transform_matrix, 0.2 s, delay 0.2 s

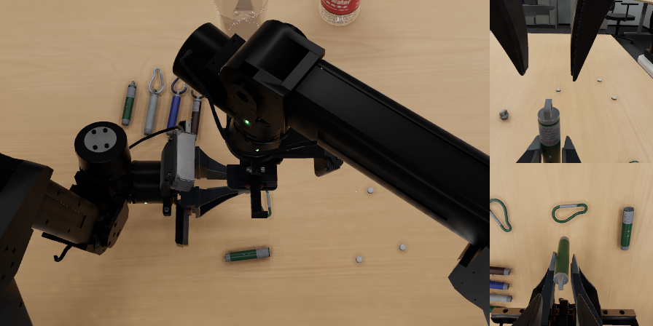R 264 30 140, 0 13 -99, -100 0 0, 20. L 264 41 74, 0 -100 -9, -100 0 0, 12. Camera 0 2 864, 35 4 -94, -2 -100 -5
right matrix: 0.001 -1.000 0.005 0.264 -0.992 -0.001 0.127 0.030 -0.127 -0.005 -0.992 0.140; gripper: 0.020
left matrix: 0.003 -1.000 -0.003 0.264 -0.088 0.003 -0.996 0.041 0.996 0.003 -0.088 0.074; gripper: 0.012

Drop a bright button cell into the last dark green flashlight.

right matrix: 0.001 -1.000 -0.002 0.262 -0.993 -0.001 0.121 0.023 -0.121 0.002 -0.993 0.140; gripper: 0.021
left matrix: 0.003 -1.000 -0.004 0.265 -0.088 0.003 -0.996 0.041 0.996 0.004 -0.088 0.074; gripper: 0.000
